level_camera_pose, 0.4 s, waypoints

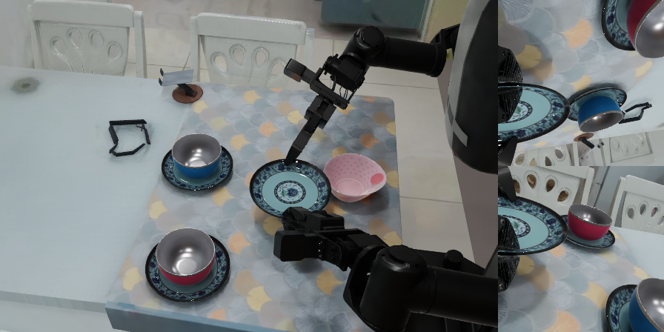R 89 891 918, -55 50 -67, 0 80 60, 5. L 77 892 749, -45 51 74, 9 -80 60, 4. Camera 995, 0 70 71, 100 0 0
R522723479445550433500580560005 L519723437455551574509420560004

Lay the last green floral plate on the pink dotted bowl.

R551720494446549431500581558000 L549719452456552573508422561000
